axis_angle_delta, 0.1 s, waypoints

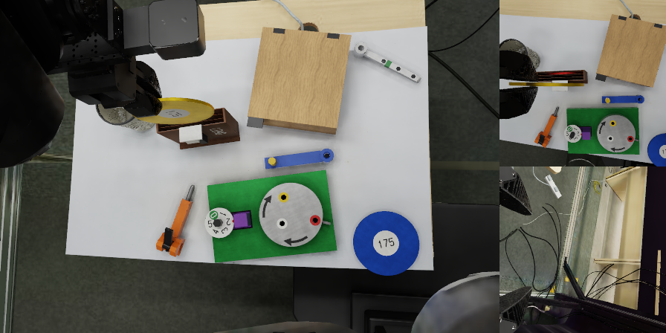R 486 -335 195, 79 22 -57, 27 -96 0, 92. L 295 447 329, -3 -3 -100, -99 -10 4, 5. Camera 147 216 865, 10 17 -98, 3 -99 -17

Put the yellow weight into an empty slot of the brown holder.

left position: 1.3 1.7 -1.0; rotation: 0.47 -0.84 0.27 1.4; gripper: 0.0
